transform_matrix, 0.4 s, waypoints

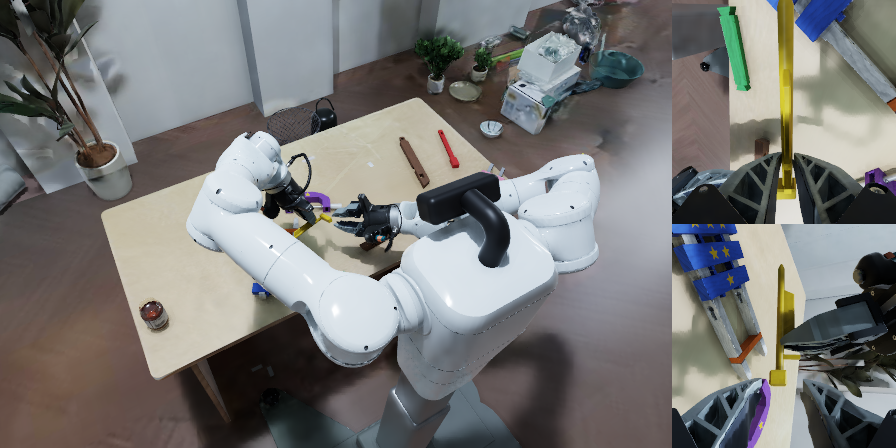R 413 23 151, 63 69 -35, 34 16 93, 28. L 447 85 137, -25 -40 -88, 90 25 -37, 7. Camera -277 364 1099, 56 -27 -78, -43 -90 0
right matrix: -0.698 0.344 0.628 0.413 0.703 0.161 0.693 0.023 0.137 0.925 -0.354 0.151; gripper: 0.028
left matrix: -0.366 0.896 -0.252 0.447 0.883 0.249 -0.398 0.085 -0.293 -0.368 -0.882 0.137; gripper: 0.007

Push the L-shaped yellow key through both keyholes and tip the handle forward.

right matrix: -0.700 0.343 0.626 0.425 0.701 0.163 0.694 0.038 0.136 0.925 -0.355 0.143; gripper: 0.027
left matrix: -0.367 0.896 -0.251 0.447 0.883 0.251 -0.398 0.085 -0.293 -0.368 -0.882 0.137; gripper: 0.000
